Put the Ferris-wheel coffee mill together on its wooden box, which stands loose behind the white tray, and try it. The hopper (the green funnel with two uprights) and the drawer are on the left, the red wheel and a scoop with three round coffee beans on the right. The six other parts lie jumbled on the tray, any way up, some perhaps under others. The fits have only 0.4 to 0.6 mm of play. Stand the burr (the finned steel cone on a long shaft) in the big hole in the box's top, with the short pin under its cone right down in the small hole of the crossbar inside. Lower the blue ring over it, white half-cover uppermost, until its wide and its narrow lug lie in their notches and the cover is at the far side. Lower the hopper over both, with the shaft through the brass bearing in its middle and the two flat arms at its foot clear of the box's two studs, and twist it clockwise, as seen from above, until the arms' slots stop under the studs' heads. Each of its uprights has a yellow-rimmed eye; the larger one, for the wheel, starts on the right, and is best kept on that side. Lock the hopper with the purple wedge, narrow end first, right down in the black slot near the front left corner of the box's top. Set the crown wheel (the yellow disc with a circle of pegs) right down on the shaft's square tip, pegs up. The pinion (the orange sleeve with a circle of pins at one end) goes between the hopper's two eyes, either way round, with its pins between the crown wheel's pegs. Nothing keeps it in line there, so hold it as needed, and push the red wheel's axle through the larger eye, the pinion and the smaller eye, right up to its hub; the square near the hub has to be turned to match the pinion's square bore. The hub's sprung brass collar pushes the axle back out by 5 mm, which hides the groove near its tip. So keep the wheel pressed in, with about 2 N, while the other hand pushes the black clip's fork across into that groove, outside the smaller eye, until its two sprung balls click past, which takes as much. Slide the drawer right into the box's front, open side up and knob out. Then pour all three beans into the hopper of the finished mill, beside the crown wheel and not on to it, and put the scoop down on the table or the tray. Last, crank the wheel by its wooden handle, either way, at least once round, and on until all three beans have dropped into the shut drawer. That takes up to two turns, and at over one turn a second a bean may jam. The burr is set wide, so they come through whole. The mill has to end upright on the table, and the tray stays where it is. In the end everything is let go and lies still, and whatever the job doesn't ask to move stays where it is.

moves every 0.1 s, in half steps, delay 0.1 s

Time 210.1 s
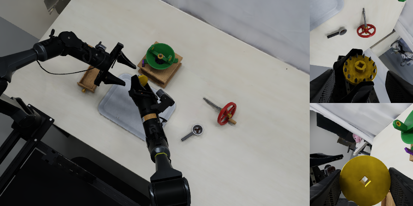C572 R486769359472515595548588500056 L478765363582550475554443562064

L500490494
L501492496
L500494500
hold
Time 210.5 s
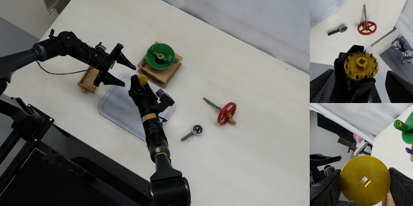C572 R486768360472515595548588500056 L478764361583550473554443561064

hold
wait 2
L516508496
L529514494
L536520492
